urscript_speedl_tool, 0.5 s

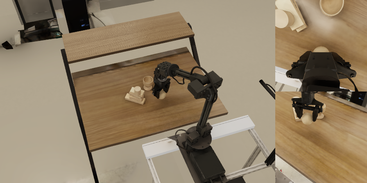R 99 973 791, 1 100 0, 76 0 65, 41. Camera 1049, 0 77 63, 100 0 0

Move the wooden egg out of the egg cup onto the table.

speedl(in_tool([-0.031, -0.008, 0.050, 0.00, -0.01, 0.00]), a=5)
rq_move(84)
